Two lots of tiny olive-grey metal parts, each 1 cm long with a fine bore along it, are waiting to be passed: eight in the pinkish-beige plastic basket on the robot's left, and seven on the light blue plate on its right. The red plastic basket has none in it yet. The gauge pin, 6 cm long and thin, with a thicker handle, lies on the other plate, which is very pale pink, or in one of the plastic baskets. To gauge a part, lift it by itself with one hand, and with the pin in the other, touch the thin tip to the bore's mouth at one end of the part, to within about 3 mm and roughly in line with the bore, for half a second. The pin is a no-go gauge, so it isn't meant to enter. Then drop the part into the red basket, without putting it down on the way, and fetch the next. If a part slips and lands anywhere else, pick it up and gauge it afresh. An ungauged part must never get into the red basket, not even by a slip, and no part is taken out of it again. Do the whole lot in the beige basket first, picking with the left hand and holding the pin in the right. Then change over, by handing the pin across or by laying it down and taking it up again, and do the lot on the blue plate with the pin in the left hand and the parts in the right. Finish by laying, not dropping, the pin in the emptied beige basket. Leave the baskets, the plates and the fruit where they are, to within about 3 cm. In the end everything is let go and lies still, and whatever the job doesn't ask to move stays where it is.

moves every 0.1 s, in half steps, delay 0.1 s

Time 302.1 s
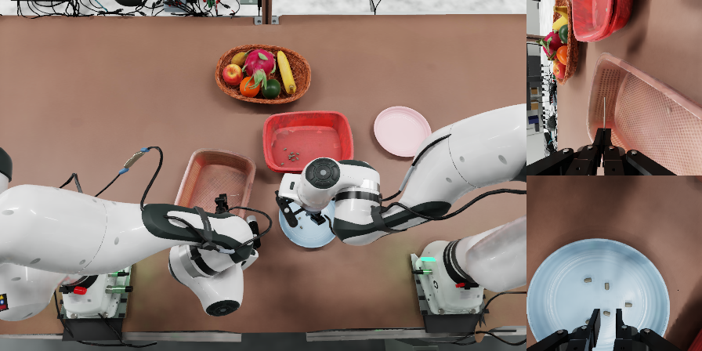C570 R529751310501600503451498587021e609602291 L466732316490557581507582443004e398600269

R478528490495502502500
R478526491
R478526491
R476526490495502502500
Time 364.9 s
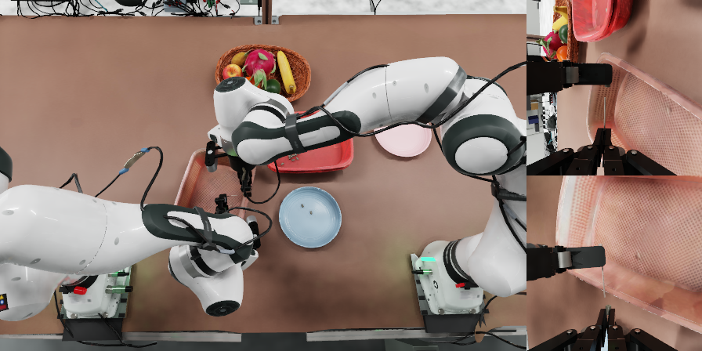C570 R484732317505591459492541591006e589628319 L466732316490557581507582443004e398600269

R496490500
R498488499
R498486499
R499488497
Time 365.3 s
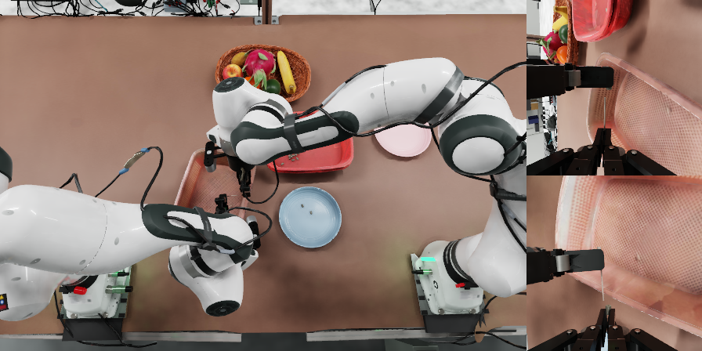C570 R483732318505591459492541591006e589629319 L466732316490557581507582443004e398600269

R499488497
R499492497
R499494497
R499498497
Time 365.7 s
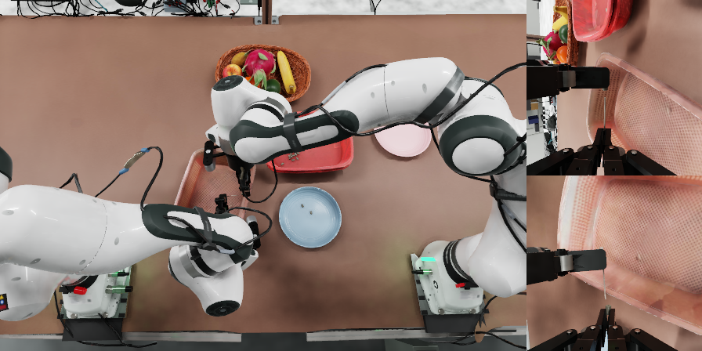C570 R483731318506591459492542591006e588629319 L466732316490557581507582443004e398600269

hold
hold
hold
hold
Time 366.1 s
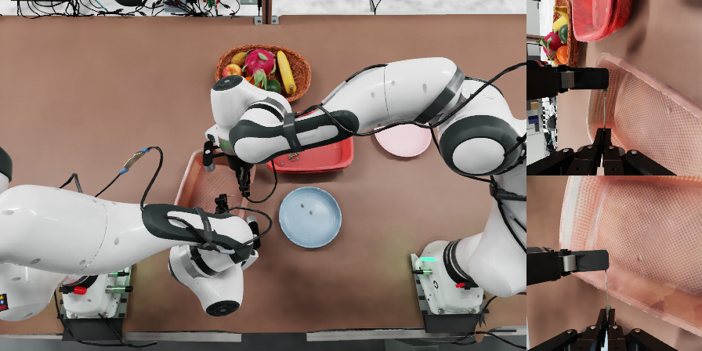C570 R483731317506591459490542590006e588629319 L466732316490557581507582443004e398600269

R498498499
R496496498
R495496497
R494496499
R494498499
R496500500
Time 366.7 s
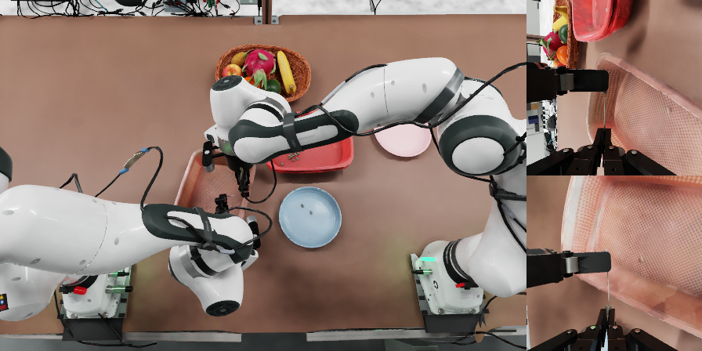C570 R483731317506591458490542590006e588629319 L466732316490557581507582443004e398600269

R496500500
R496500500
R496500498
hold
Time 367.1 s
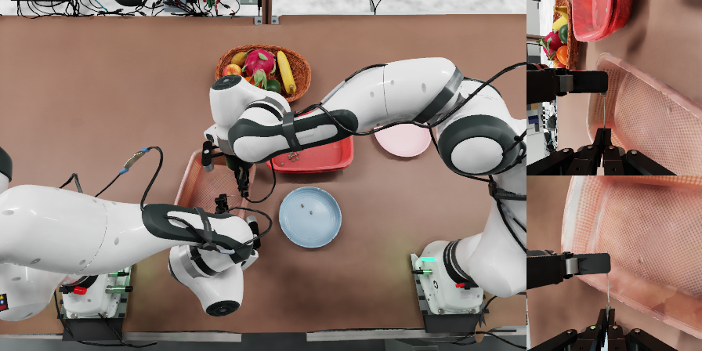C570 R482730317505591458490542590006e588629319 L466732316490557581507582443004e398600269

hold
hold
hold
hold
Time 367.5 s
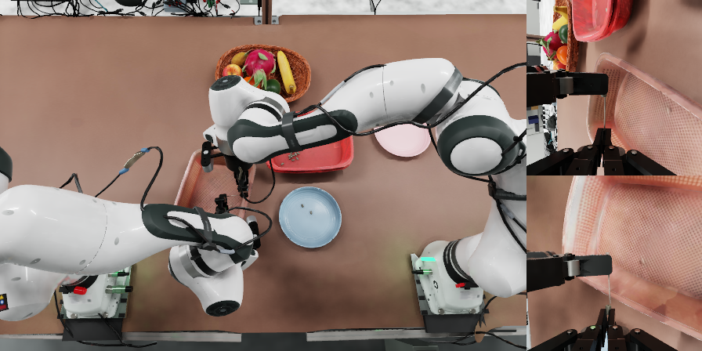C570 R482730317505591458490542590006e588629319 L466732316490557581507582443004e398600269

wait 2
R498502504
R496502505
R494502504
R495502502
R496502500
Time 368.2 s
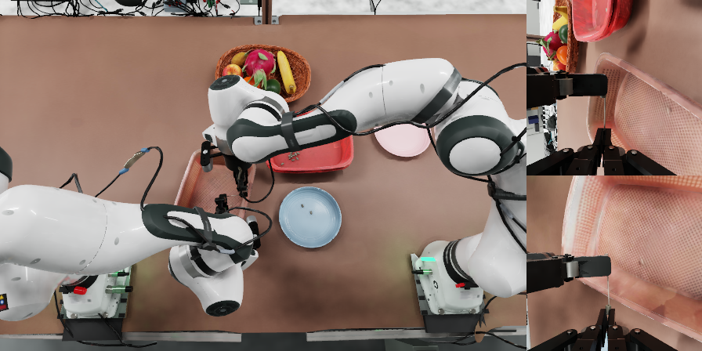C570 R481730317505591458490542590006e587630319 L466732316490558581507582443004e398600269

hold
hold
hold
hold
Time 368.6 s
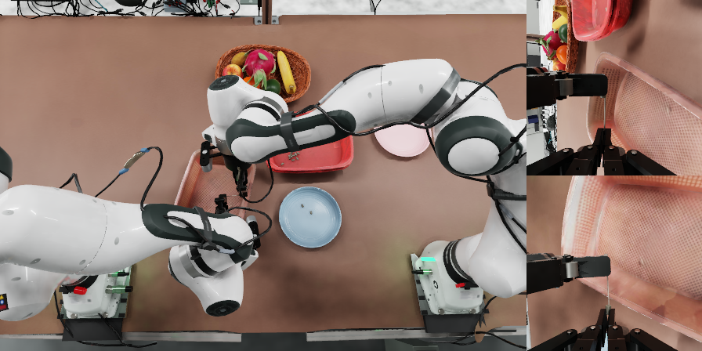C570 R481731317506591458490542590006e587630319 L466732316490558581507582443004e398600269

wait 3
R512500503
R527500504
R549502513
R573502520
R586502538
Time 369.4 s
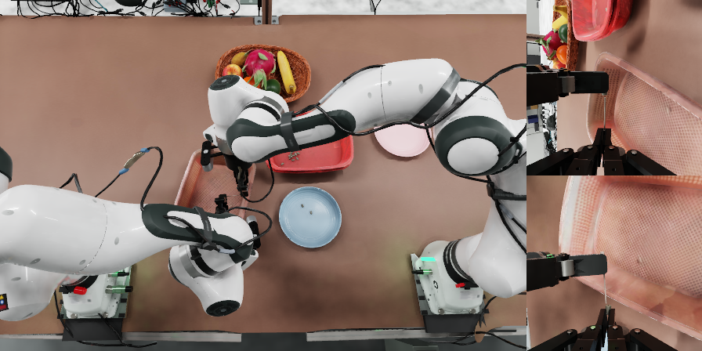C570 R483732318506591458491542590006e588630319 L466732316490558581507582443004e398600269

R592498549
R590494553499496506495
R586494553499496506494
R583496549497496505494
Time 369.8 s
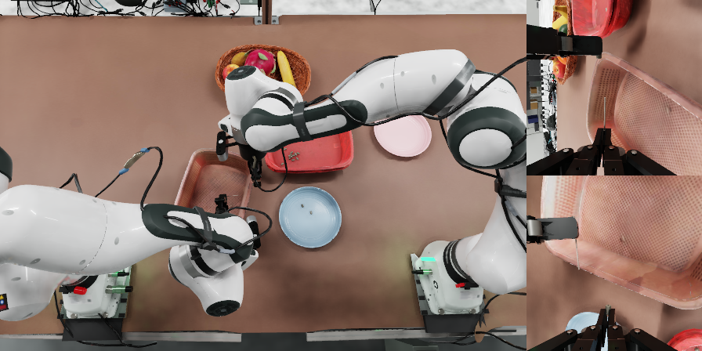C570 R492733327507591459492542591006e593627322 L466732316490558581507582443004e398600269

R579496547497496505495
R579496547502498505495
R581498548504498506495
R582498551511496505495
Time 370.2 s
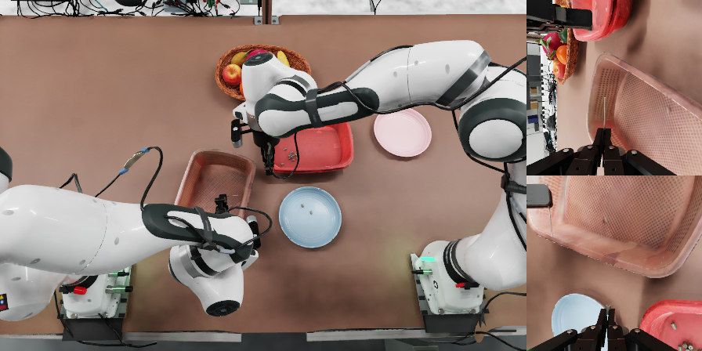C570 R501734337506591459492542590006e599625324 L466732316490558581507582443004e398600269

R584498552515496505495
R586498553518496504495
R586500555521496503495
R588508556522494504495
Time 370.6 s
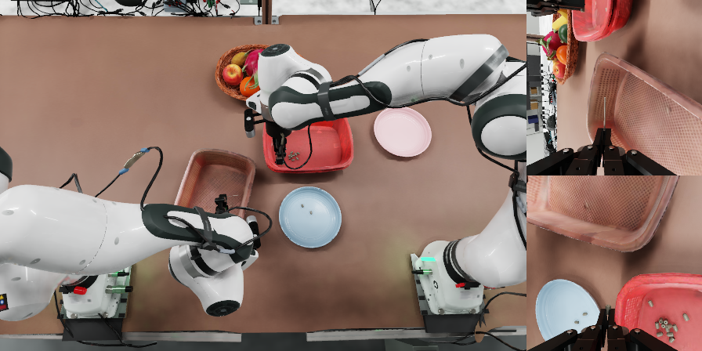C570 R509735346504593463492537593006e603622323 L466732316490558581507582443004e398600269

R588516556524494505495
R586530551525494503495
R583542545523494502495
R574552536521494502495
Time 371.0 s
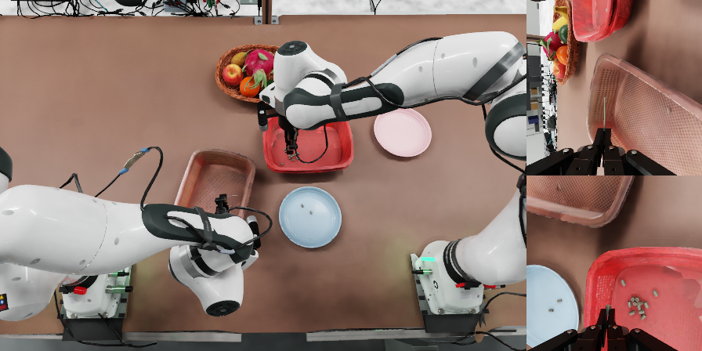C570 R517738356503596473491527596005e607618321 L466732316490558581507582443004e398600269

R567556528521494503495
R557552521519494502495
R551544514514496503495
R539524506511496501495
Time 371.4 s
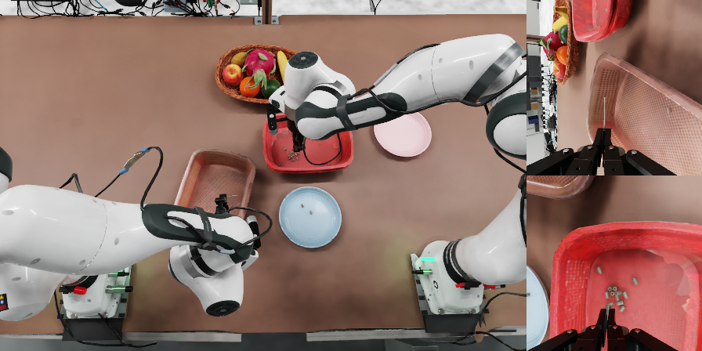C570 R523747361502598482490518598005e608618321 L466732316490558581507582443004e398600269

R531510500506498501495
R524500496504498500516
R522496495504498500516
R522496495504498500516
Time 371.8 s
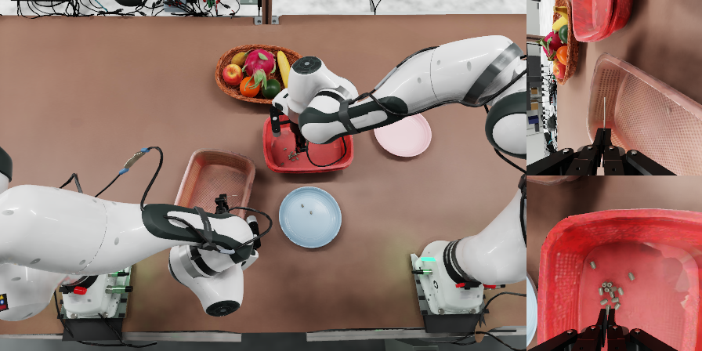C570 R525750362502599484489516598011e608618322 L466732316490558581507582443004e398600269

R522496495504498500505
R522496495
R520494496
R514494498
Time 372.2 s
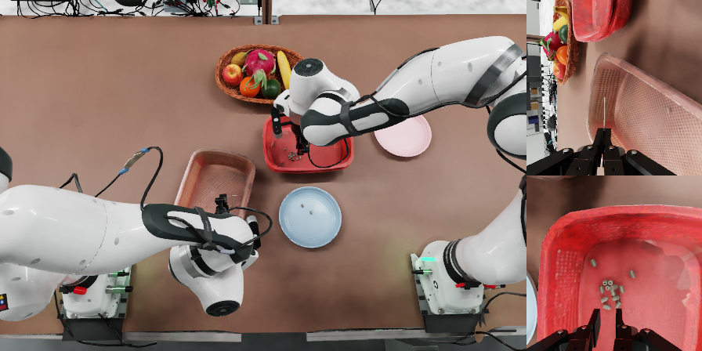C570 R526750361502599485489515598021e609617321 L466732316490558581507582443004e398600269

R509494500
R504498502
hold
R495502502
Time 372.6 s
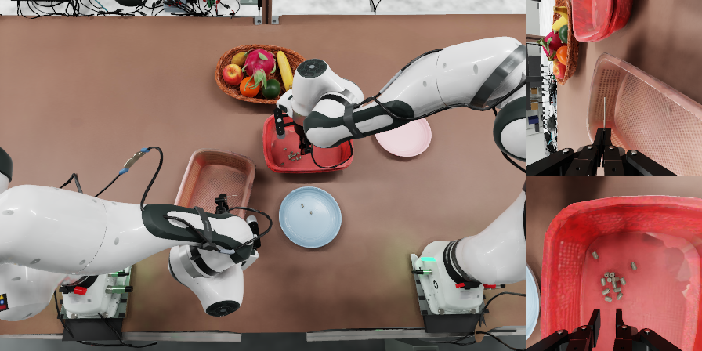C570 R528749361503599487489513598021e610615319 L466732316490558581507582443004e398600269

R493482492500514500500
R493460483503530499500
R493446472504544497500
R496436458504552495500
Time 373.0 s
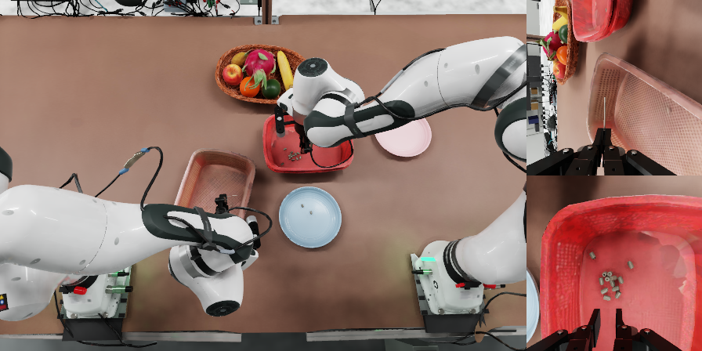C570 R528747362502599488495512599021e610614317 L466732316490558581507582443004e398600269

R498442444504556495500
R502452432505556494500
R500466422504556495500
R499478415504556495500
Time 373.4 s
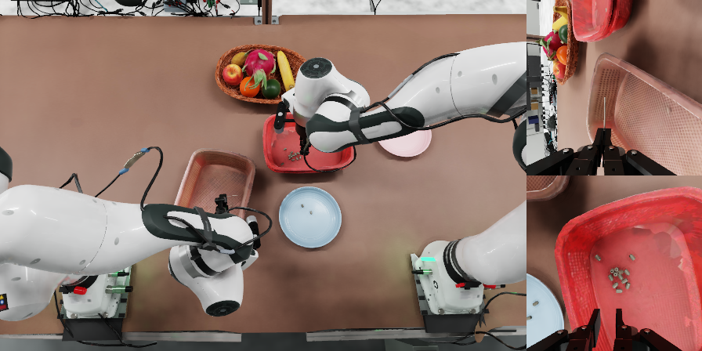C570 R528740356502600491520509598021e611608310 L466732316490558581507582443004e398600269

R498486412505558498500
R499490411505558498500
R498490412505558498500
R498490412505558498500
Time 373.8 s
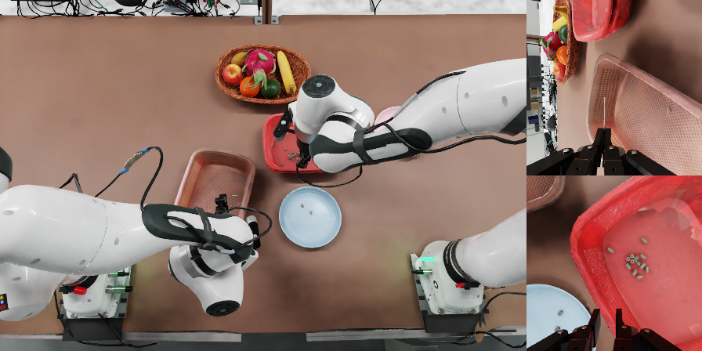C570 R528739345502600494545505589021e611604301 L466732316490558581507582443004e398600269

R495488413504558500500
R495490413506556501500
R496494416506556501500
R496498420506558501500
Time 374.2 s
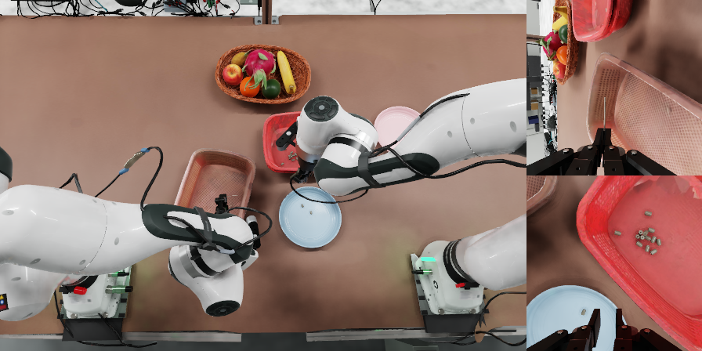C570 R529740333502600497567501574021e612601294 L466732316490558581507582443004e398600269

R496506427505556503500
R495512433505554504500
R494530439503540504500
R494542444501526503500
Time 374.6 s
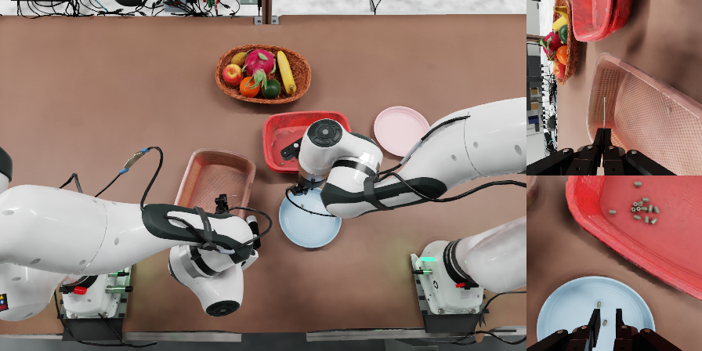C570 R529742324501600500583499555021e612600288 L466732316490558581507582443004e398600269

R493536459499514502500
R487540472499508502500
R483544481
R481548484
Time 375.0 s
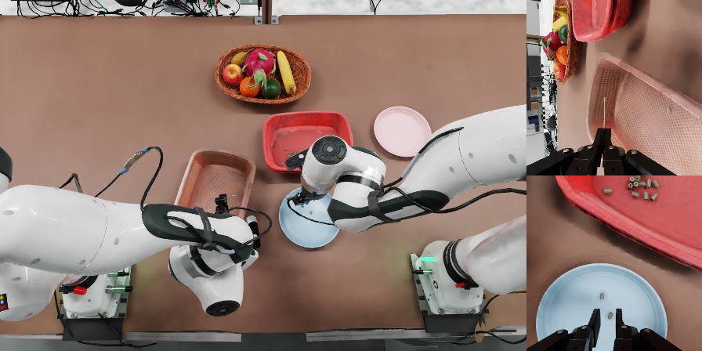C570 R531747318500600501587499550021e611600288 L466732316490558581507582443004e398600269

R479548483496504500500
R480538486496504500500
R478532490496504500500
R478528491
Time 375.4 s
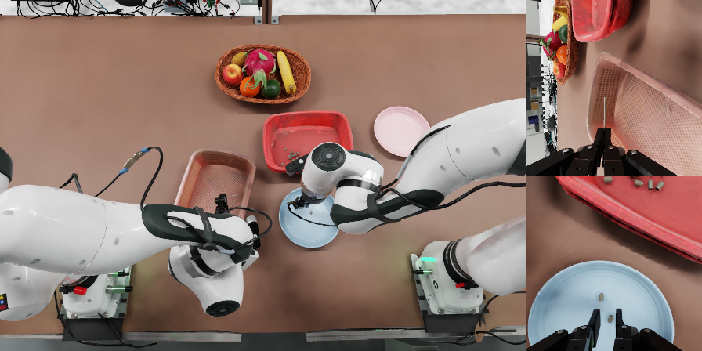C570 R532752317500600501587499550021e609602292 L466732316490558581507582443004e398600269

R477526493
R478528491
R478530491
R478528491
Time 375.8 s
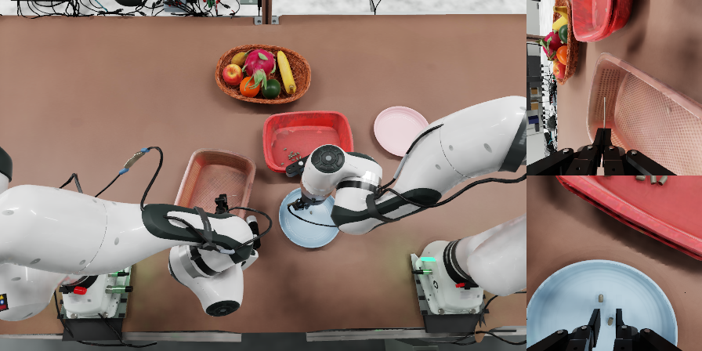C570 R532755316500600501587499550021e608603294 L466732316490558581507582443004e398600269

R477522493
R476516495
R475512497
R477510498
